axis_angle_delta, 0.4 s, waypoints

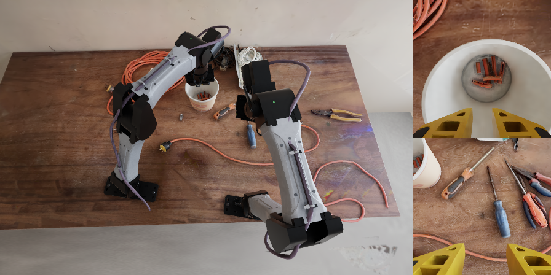R 276 -156 253, 45 -1 -89, 1 -100 1, 33. L 428 33 149, 27 6 -96, 24 -97 0, 15. Camera -46 -70 826, 35 5 -94, 16 -99 0

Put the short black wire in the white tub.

right position: 0.0 0.0 0.0; rotation: 0.02 -0.77 -0.64 0.1; gripper: 3.4
left position: -4.9 2.5 5.2; rotation: 0.07 -0.66 -0.75 7.9; gripper: 4.3
